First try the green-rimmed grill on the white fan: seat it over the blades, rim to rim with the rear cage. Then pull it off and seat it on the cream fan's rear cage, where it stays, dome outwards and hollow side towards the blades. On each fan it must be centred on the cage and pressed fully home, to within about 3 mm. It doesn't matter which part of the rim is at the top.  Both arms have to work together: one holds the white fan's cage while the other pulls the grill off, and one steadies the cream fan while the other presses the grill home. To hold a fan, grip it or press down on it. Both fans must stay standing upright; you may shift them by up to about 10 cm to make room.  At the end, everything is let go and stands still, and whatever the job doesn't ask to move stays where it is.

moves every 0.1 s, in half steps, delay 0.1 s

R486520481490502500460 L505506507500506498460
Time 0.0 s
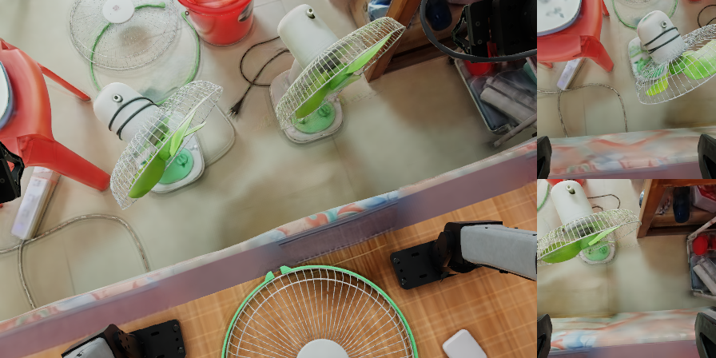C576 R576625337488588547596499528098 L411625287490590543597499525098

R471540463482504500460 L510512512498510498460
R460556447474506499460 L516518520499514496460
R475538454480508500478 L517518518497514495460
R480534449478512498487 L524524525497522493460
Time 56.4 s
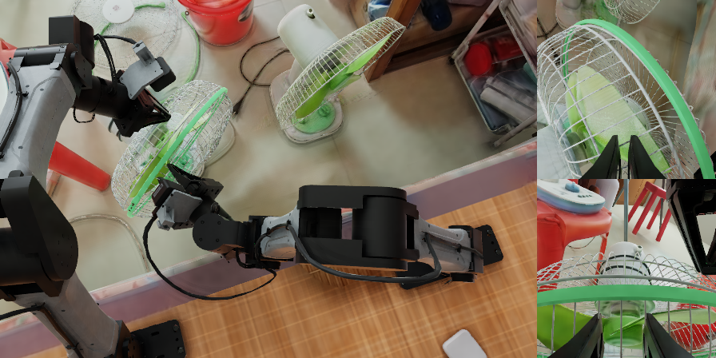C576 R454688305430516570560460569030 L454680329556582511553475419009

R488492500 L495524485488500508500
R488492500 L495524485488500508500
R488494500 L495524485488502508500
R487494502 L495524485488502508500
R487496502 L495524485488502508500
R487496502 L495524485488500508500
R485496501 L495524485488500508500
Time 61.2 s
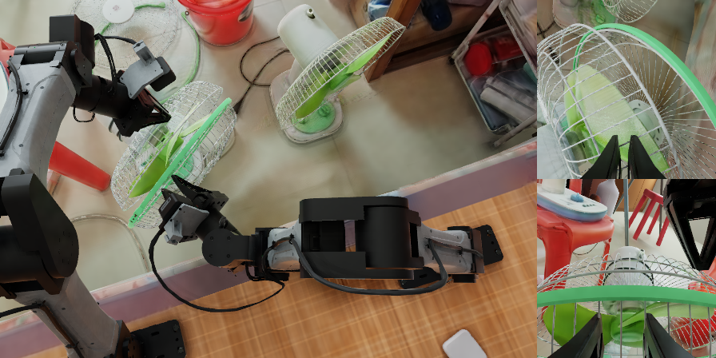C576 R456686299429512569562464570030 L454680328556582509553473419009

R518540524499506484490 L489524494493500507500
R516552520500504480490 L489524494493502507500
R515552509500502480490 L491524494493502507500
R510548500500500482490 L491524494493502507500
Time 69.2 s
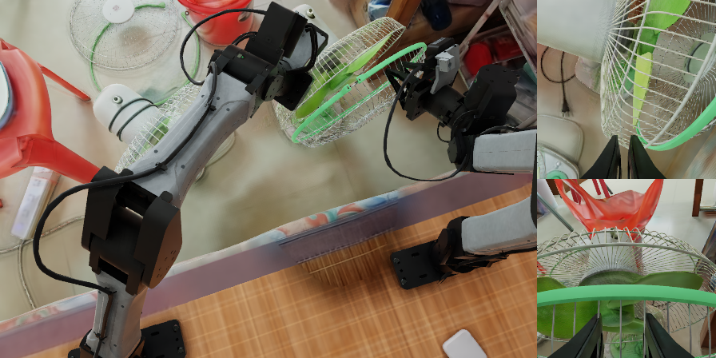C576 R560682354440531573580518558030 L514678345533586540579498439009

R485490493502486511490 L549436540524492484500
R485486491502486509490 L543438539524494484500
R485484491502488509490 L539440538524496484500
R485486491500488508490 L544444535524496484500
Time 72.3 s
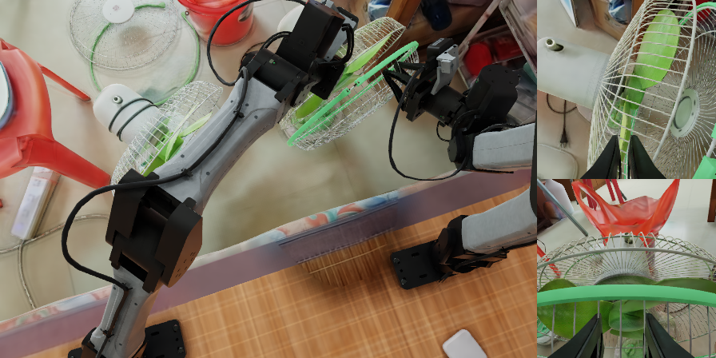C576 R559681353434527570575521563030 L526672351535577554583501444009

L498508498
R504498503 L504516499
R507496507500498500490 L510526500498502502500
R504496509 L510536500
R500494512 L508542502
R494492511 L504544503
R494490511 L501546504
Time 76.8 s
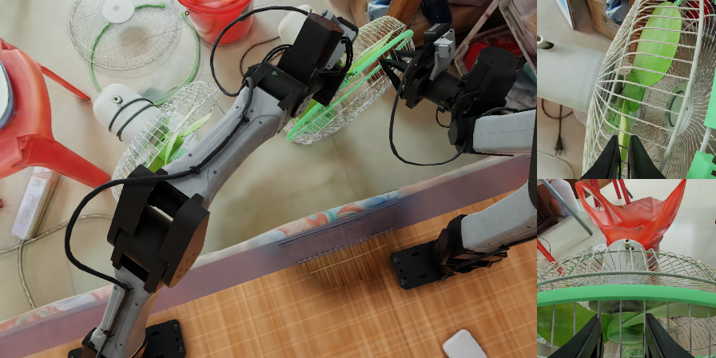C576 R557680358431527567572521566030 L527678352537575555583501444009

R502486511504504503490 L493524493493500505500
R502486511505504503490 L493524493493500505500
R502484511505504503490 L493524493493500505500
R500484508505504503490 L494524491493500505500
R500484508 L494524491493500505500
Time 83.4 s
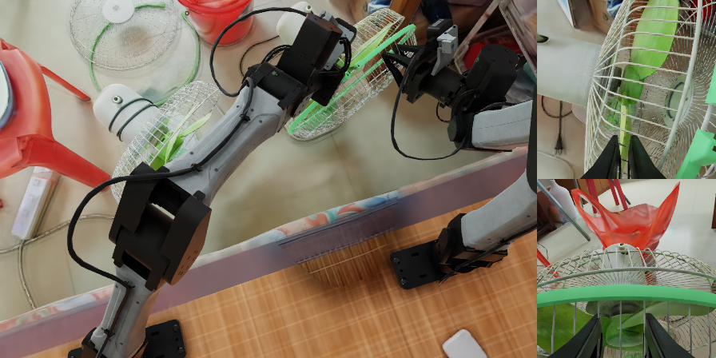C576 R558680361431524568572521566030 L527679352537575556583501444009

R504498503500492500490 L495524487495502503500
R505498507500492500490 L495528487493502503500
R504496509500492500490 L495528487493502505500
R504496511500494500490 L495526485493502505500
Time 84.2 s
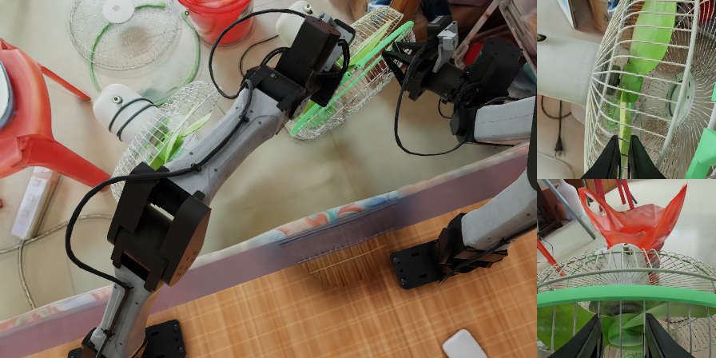C576 R558679362428524565569520569030 L527680352537574556583501444009

R506492509502496502490 L496520487493502505500
R504492509 L496518487493502505500
R505492507 L498516487493502503500
R503492507 L498514489
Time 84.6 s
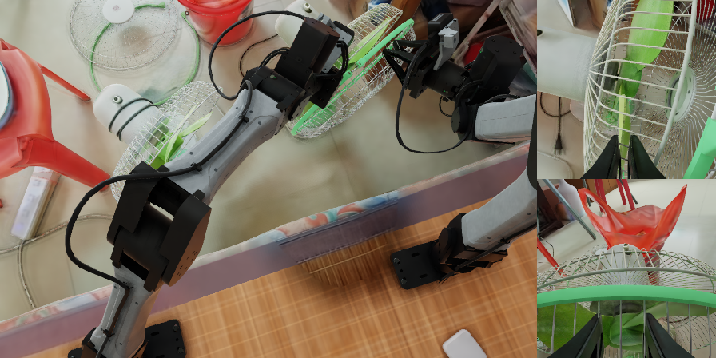C576 R558679363428524565569520570030 L526681352537575555583501444009

R503492505 L498514489
R503492507 L498514489
R503492505 L498514489
R503492505 L498514489
R503492505 L498514489
R503492505 L498514489
R503494507 L498514489
R503492507 L498514489
R503492507 L498514489
R503492505 L498514489
R503494505 L498514489
R505496505 L499498496498500502500
R505498503 L500484500500500500500
R507500504 L503464505502502498500
R509502504 L506444509
R509504504502496500490 L527422530512512490500
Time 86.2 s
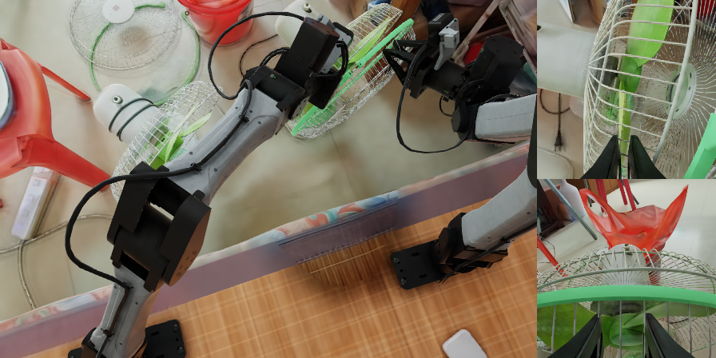C576 R558679363427523564568520570030 L526682351535577553583501444009

R511504504 L545402552522520482500
R511506506 L547402552527520479500
R509510504500498500490 L559402561534524474500
R508518500 L569404565538526471500
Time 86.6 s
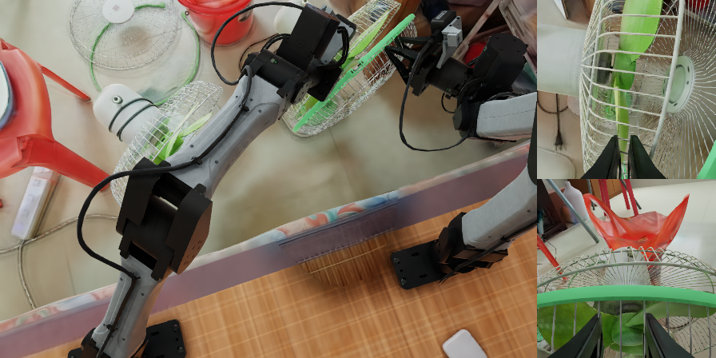C576 R559677364426521564567518572030 L527680354537578549580499440009

R507522497492498500490 L567418562537524471500
R506520499492500500490 L560434555536518473500
R506520499492500500490 L549450542533512476500
R506522499490502500490 L545460538531510480500
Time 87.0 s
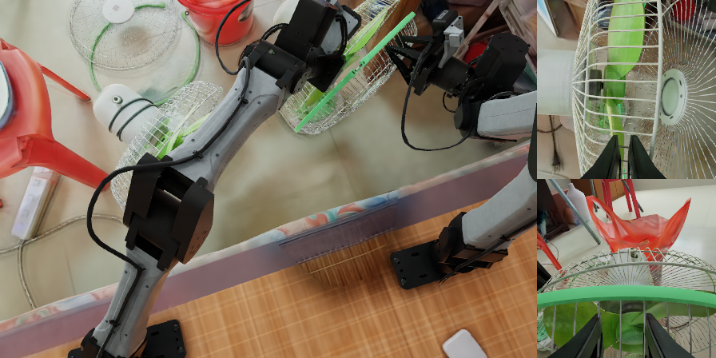C576 R558676363423518562564516575030 L530679358546574549575497434009

R520542502482512496490 L534466531528506483500
R518544500482512496490 L529474528525504487500
R518542502482512496490 L527480526527504487500
R516540503482512496490 L526486524525502489500
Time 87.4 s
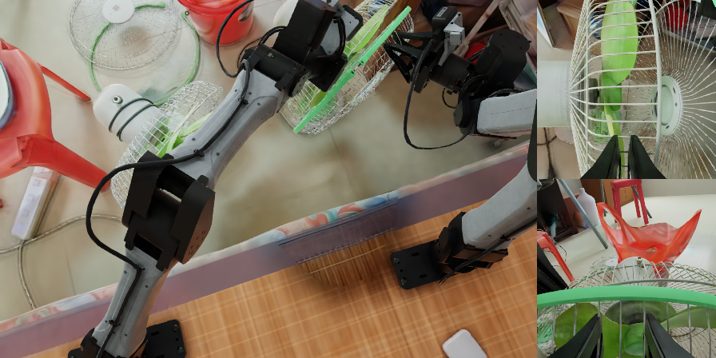C576 R557674363421516560562515577030 L532679358550571550573496432009

R516538503482512496490 L524486523524502491500
R511534504484510497490 L524486523520502492500
R511532508484510497490 L524486523520502494500
R508528512484510497490 L522486523520502494500
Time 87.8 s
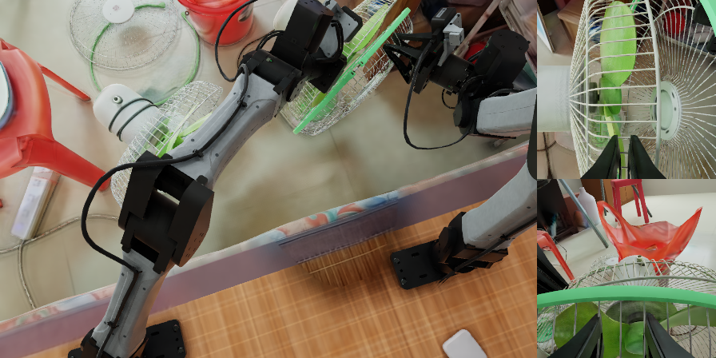C576 R557675364421516559562516577030 L532679358551569551573496432009

R508526512484510497490 L522486523520502494500
R510522512486510497490 L522488523520502494500
R510520512486510497490 L522486523517502495500
R510520512488510498490 L522488523517500495500
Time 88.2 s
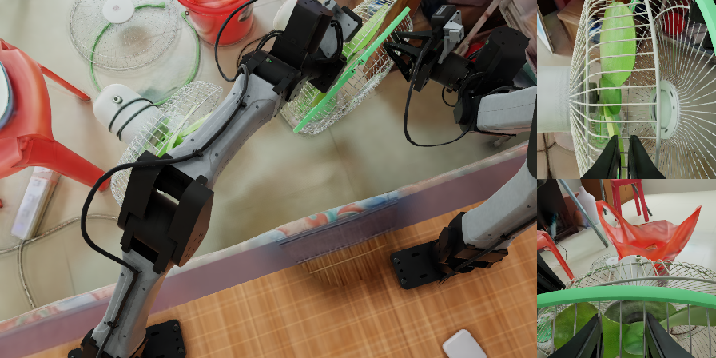C576 R557675365421517559562517577030 L532679358552569551573496432009

R508520512488510498490 L522486523517500495500
R508520510490510498490 L522486523517500495500
R508518510490510498490 L522486523517500495500
R508518510490510498490 L522486523517500495500
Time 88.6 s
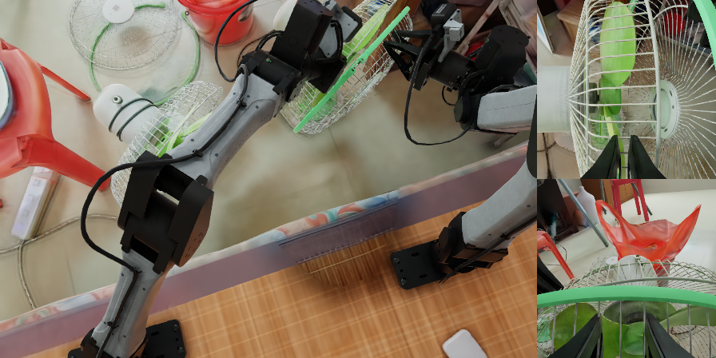C576 R557675365421517559561517577030 L532679359552569551573496432009

R509518508490510498490 L522486523517500495500
R509518508490510498490 L522488523517500495500
R507516506490510498490 L522486523517500495500
R505514503492506498490 L522486523517500495500
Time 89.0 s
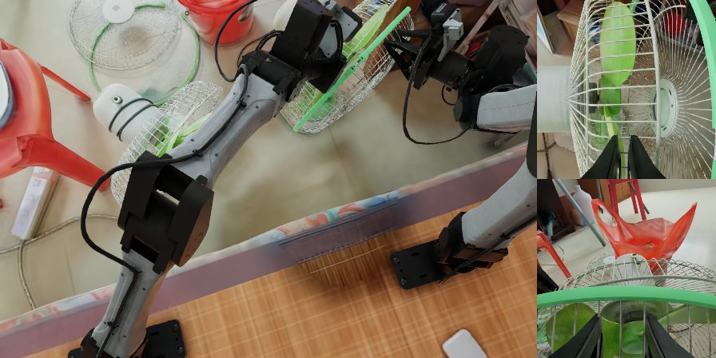C576 R557676366423519560563518575030 L532679359552569551573496432009

R506510501494506499490 L522486523517500495500
R504506501 L522488523517500495500
L522486523517500495500
L522488523517500495500
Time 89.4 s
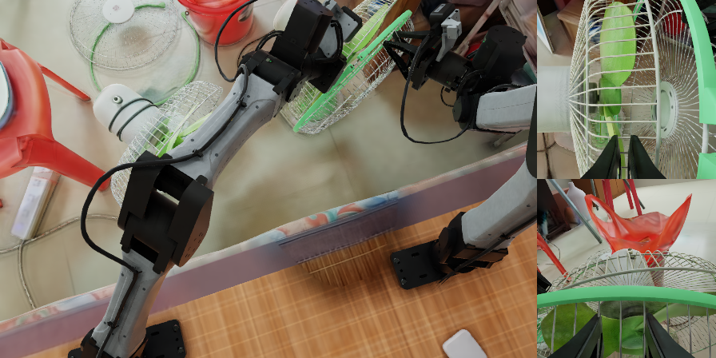C576 R558677366424521562565520573030 L532679359552569551573496432009

L522486523519500496500
L522486523517500495500
R499498496 L507484507509500498507
R497496495 L491482492500500500507
R492492488 L487474485500500500505
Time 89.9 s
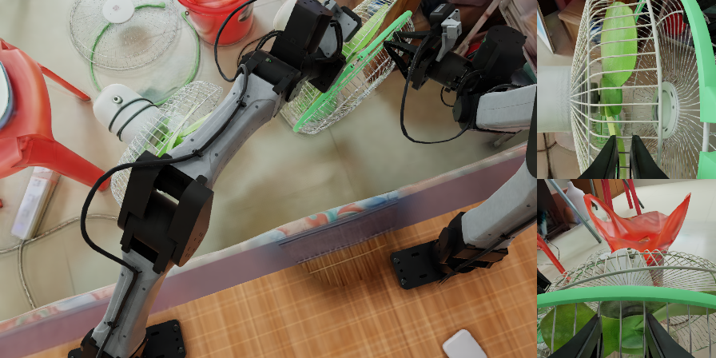C576 R558678366425521562566520573030 L532679359551569552573496432013

R489490484 L482462478
R490488480 L478450475
R490486478 L480432480505500497500
R498488479 L484424491503488486500
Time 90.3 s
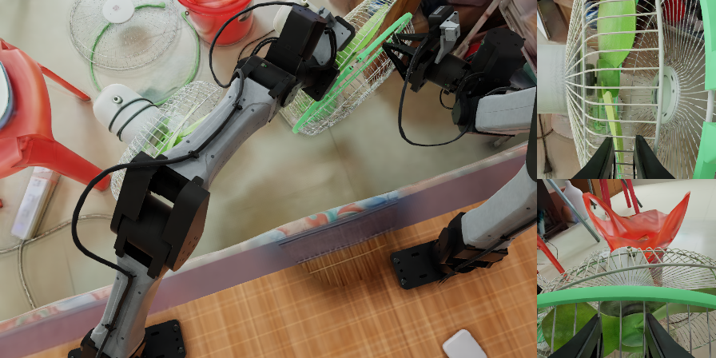C576 R558678365425522563567520572030 L528683354549573547573494432015

R504494478 L489414502499476475500
R511496476500498502490 L492406511497466467500
R516498473 L494398517496460460500
R511500465502500502490 L496394522497456456500
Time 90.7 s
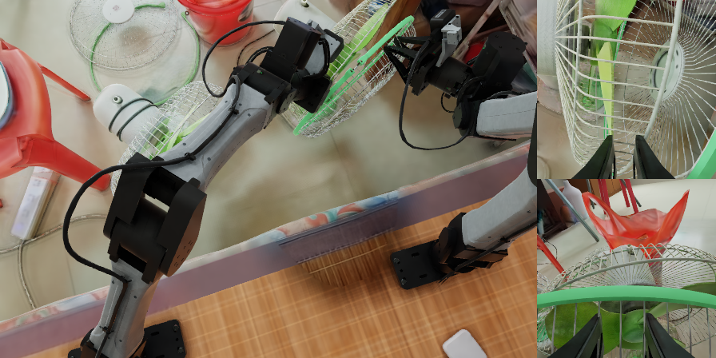C576 R559678363426522564568520571030 L525688348547579540579484441015

R500504457502500502490 L500378529499454453500
R491502462 L510354543515464458500
R492492478 L518336555528476463500
R495482493508498502490 L518326563537486469500
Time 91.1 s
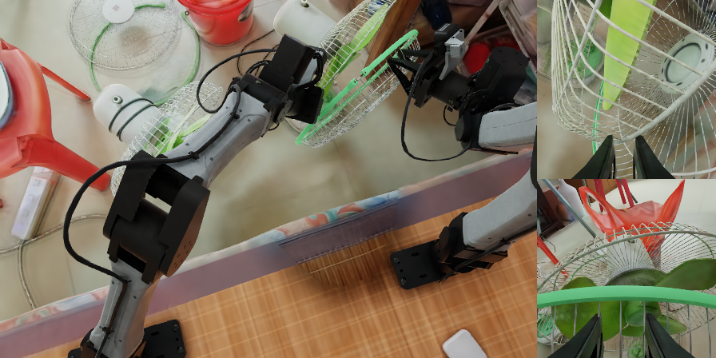C576 R561681359428524565569523569030 L523696342544583533587470461015

R497480495508498502490 L518326563540490471500
R497484493505496503490 L518330563542492474500
R496486491 L518330563544494474500
R494490491 L518336561544494476500
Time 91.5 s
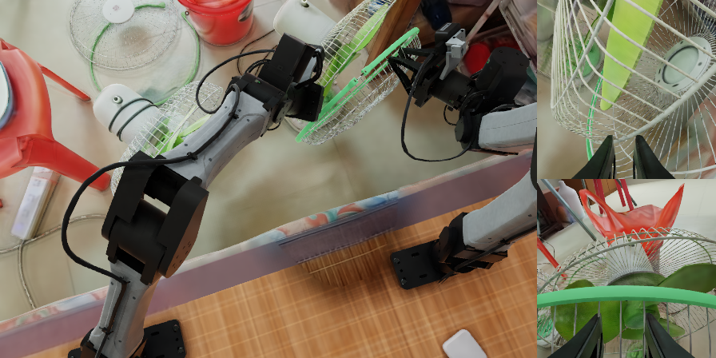C576 R561679359428522566569521569030 L523694343546582534587467464015

R494492491 L516358552539496479500
R495500483500500502490 L509400535519486477500
R495508474500504502490 L501450516499476475500
R496514469500506502490 L494496501480468476500
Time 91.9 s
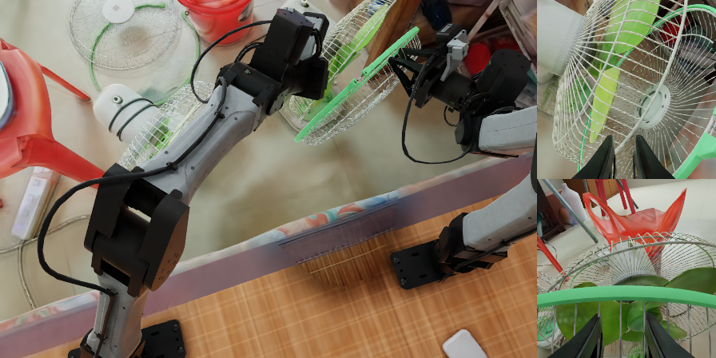C576 R560679357427521566569521569030 L525675349553571547585462462015

R502516472500510502490 L489522492471464474500
R502508488502510500490 L487534485464462474500
R504502501502508498490 L489532485463462472500
R504498509502506498490 L490524488465462471500
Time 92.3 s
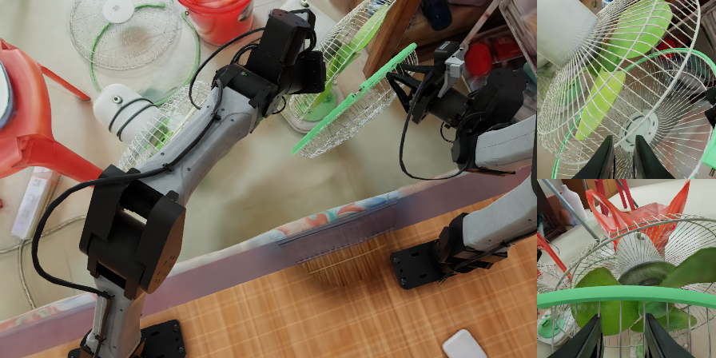C576 R559681351428520567570523568030 L524676349553570548583447486015

R504500509502506498490 L492524488466462469500
R504502509500506498490 L493528484464462468500
R505504507 L495528487464462468500
R503506505 L495528487466462469500
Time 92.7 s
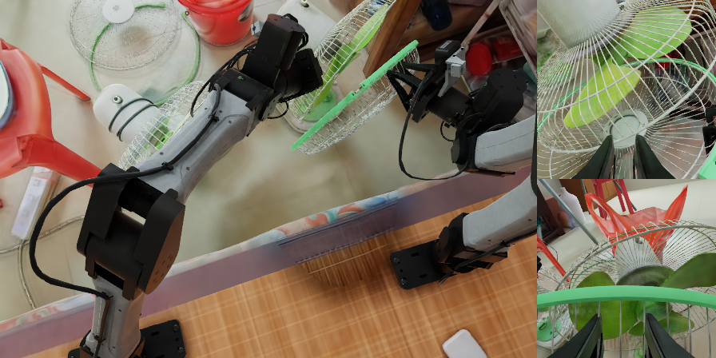C576 R560680352429520568571522567030 L523678349553570548576436508015

R503506505 L496528487465464471500
R502504502 L496522487474474478500
R500504500 L496522489474474478500
R500504500 L496528487472472476500
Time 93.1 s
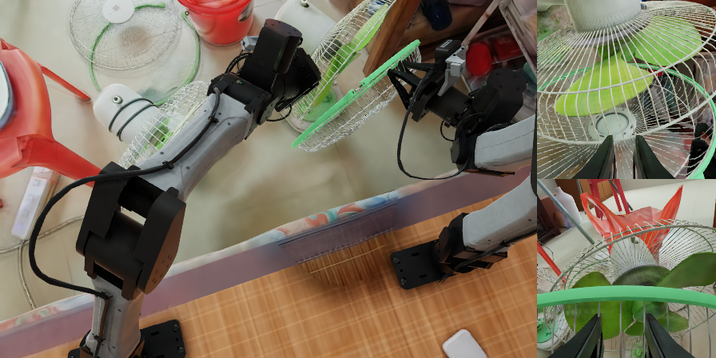C576 R560680353431520569572521566030 L523680348554569548564429530015

L495530487475478481500
L496524487482486488500
L498518489489494494500
L498518487492498498500
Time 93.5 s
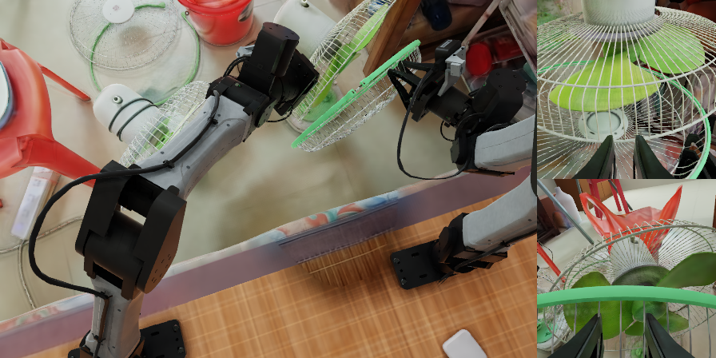C576 R560680353431520569572521566030 L522681348555568548553427543015

L498518487494500501500
L496518487
L496518489
L498514489
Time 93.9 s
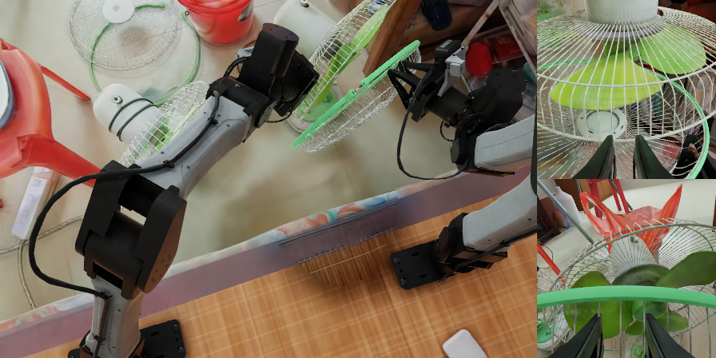C576 R560680353431520569572522566030 L522682348555569547553427544015

L499506494
hold
hold
hold
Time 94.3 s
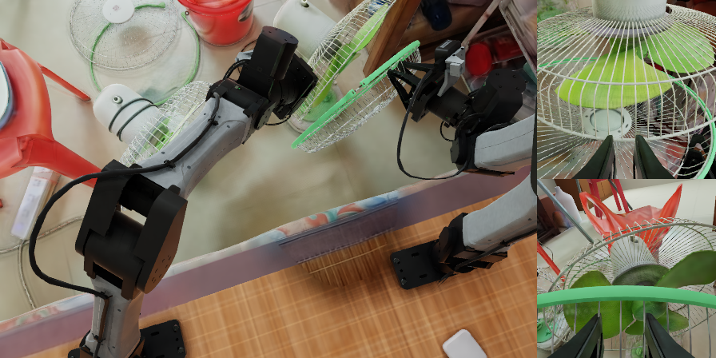C576 R560681353431521569572522566030 L522683347555569546553428545015

L505504503
L511506506
L513506507
L514508511
L516512513
L516518513
L515530509
L515540507495500503500
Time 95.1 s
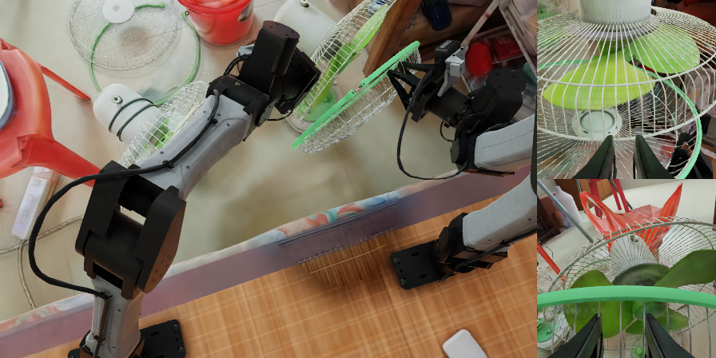C576 R560681353431521569572522566030 L523680349556567548552426543015

L513548505493500505500
L513548507493498505500
L511542506493498503500
L509538504495498503500
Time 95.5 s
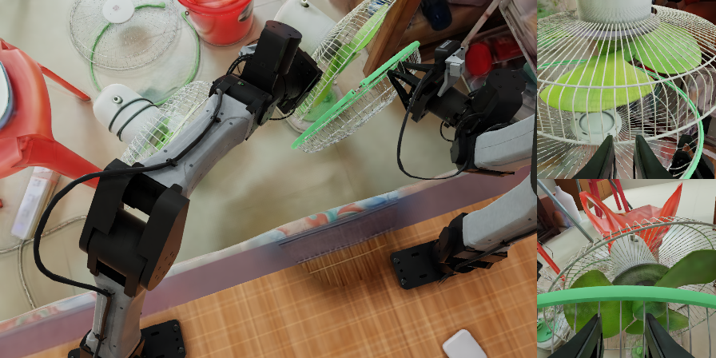C576 R560681353431521569572522566030 L524681349556568548552426543015

L507536506495498503500
L507536506
L507536506
L505532503
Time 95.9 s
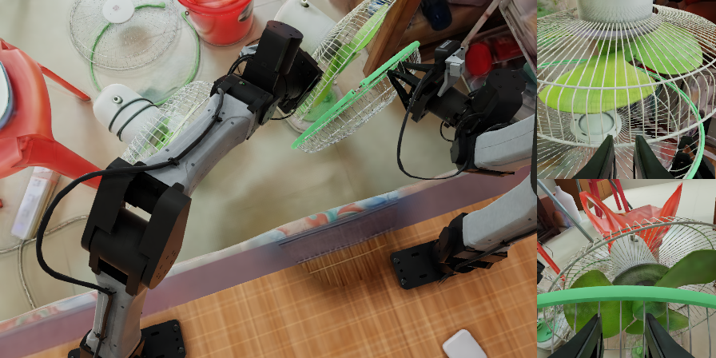C576 R560681353431521569572522566030 L525682349556568547552427544015

L504520501
L502504502
L499494504
L499494504
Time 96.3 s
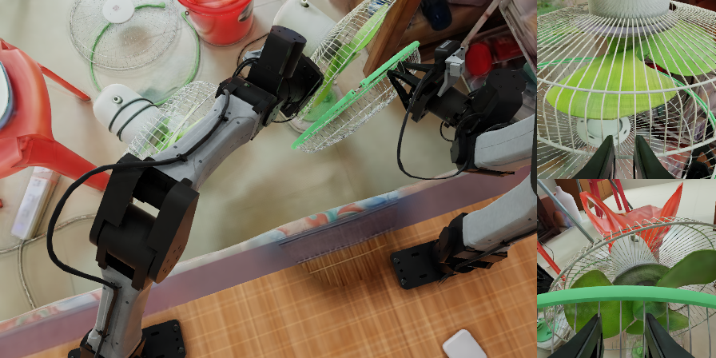C576 R560681353430521569572522566030 L525686349555570546553428546015

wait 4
L502500500
L502502502
L503504505
L505508505
L507512506
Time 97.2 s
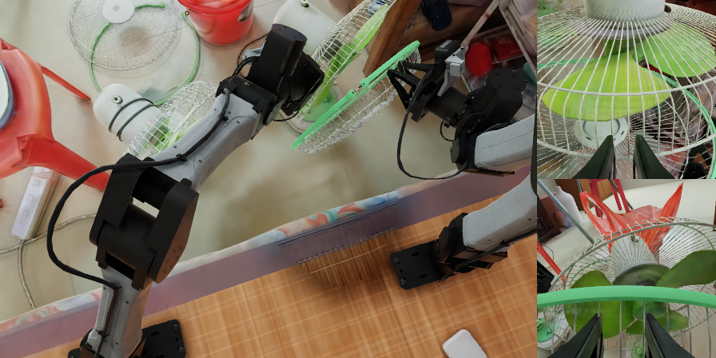C576 R560681353430521569572522566030 L526685350555569546552428545015

L507518504
L509518504
L509516504
L509514504
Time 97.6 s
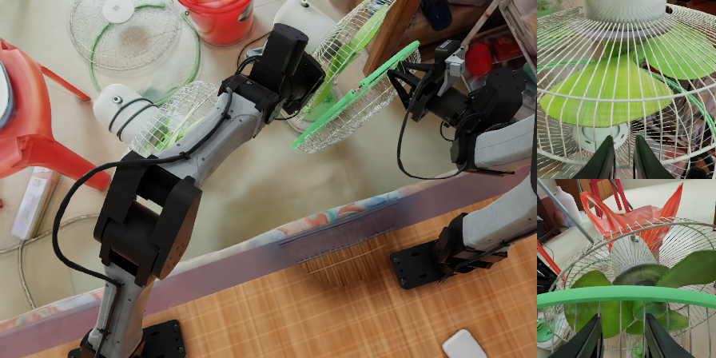C576 R560681353430521569572522566030 L526687351555569547552428545015

L507516504
L507516504
L507516504
L507516504500502500485
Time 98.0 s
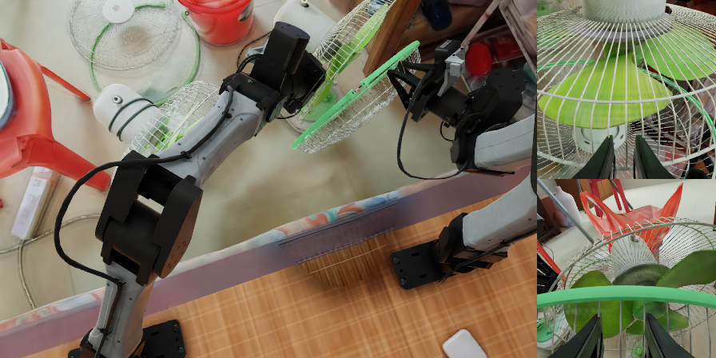C576 R560681353430521569572522566030 L526687351555570546553428546015

L507516504500502500485
L508516502
L505514497
L505514497
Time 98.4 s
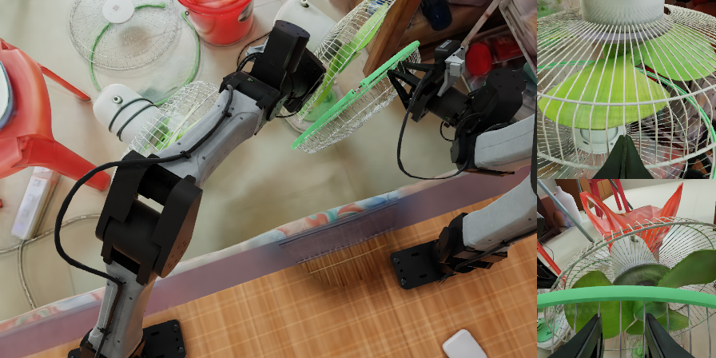C576 R560681353430521569572522566030 L526686351555570546552428546000

L505514497
L505514497
L505514497
L505514497
L505514497
L505514497
L505514497
L505514497
L505514497
L505514497
L505514497
L505514497
L505514497
L505514497
L505514497
L505514497
R510500502 L493498493500500500514
R520500502 L486482487500500500509
R538500504 L478476479498500500507
R554502505 L467470471
R558504504 L468470467508506510500
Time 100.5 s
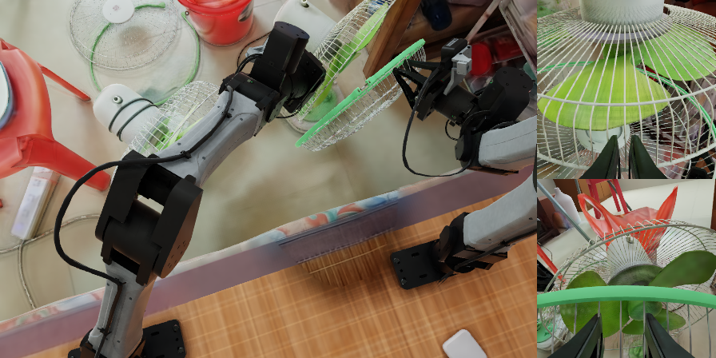C576 R566680354432520570573522565030 L526687350555570546552428546010

R557506501 L475468464523514519500
R542508494496492501490 L478468467534520523500
R528510491496492501490 L483466474544524527500
R509510487495492503490 L488464477547528528500
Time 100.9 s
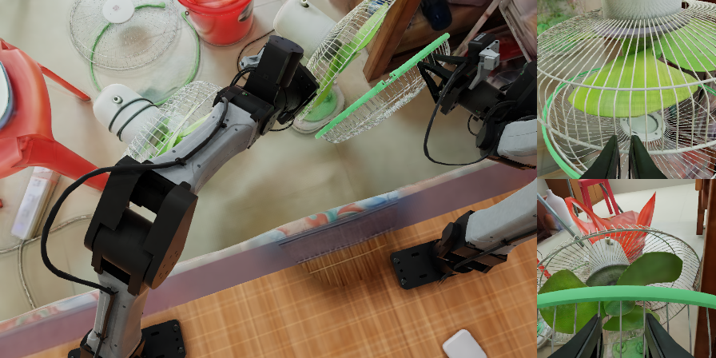C576 R575679356433520572574520564030 L522690346552572547561431539010

R496510487495492503490 L490462480549528528500
R492508488495494503490 L487460483549528528500
R494506491495494503490 L487460485551526529500
R495506493495496503490 L489460485551526529500
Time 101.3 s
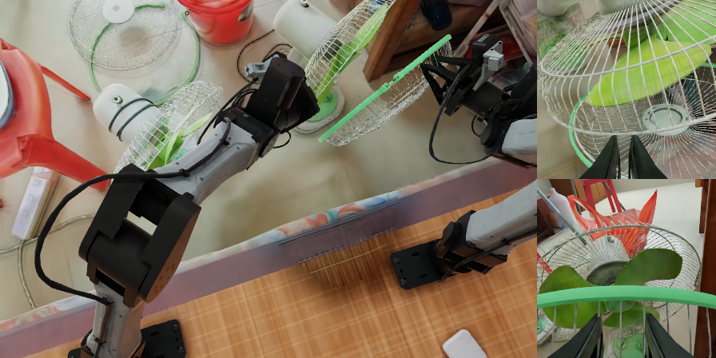C576 R576680355431520570573520565030 L521693341548569554575436515010

R497504493 L491462486551526529500
R499504494 L492462488551526529500
R499502496 L492462490551526529500
L491462492551526529500
